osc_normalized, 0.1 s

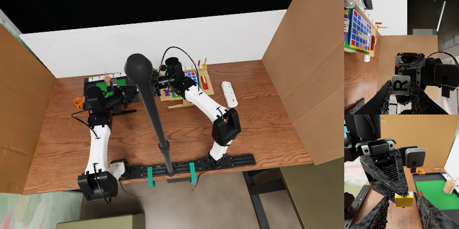R 306 101 381, -3 99 -13, 100 3 2, 37. L 302 119 377, 54 -84 -8, 1 -9 100, 21. Camera -194 -10 1011, 48 -3 -88, -10 -99 -2

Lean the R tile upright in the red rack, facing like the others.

[0.003, -0.018, 0.005, 0.003, -0.003, -0.005, 0.21, 0.000, 0.000, 0.000, -0.001, 0.004, 0.001, 0.80]
